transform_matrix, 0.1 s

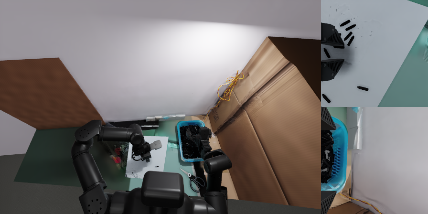R 484 -231 145, 79 13 -60, 17 -99 1, 108. L 273 102 42, 0 0 -100, -92 -40 0, 27. Camera 71 12 1225, 46 2 -89, 7 -100 2
right matrix: 0.585 0.170 0.793 0.484 0.113 -0.985 0.128 -0.231 0.803 0.014 -0.596 0.145; gripper: 0.108
left matrix: 0.397 -0.918 -0.002 0.273 -0.918 -0.397 0.000 0.102 0.000 0.002 -1.000 0.042; gripper: 0.027

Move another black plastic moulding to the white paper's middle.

left matrix: 0.340 -0.940 -0.001 0.243 -0.940 -0.340 0.000 0.061 0.000 0.001 -1.000 0.044; gripper: 0.028
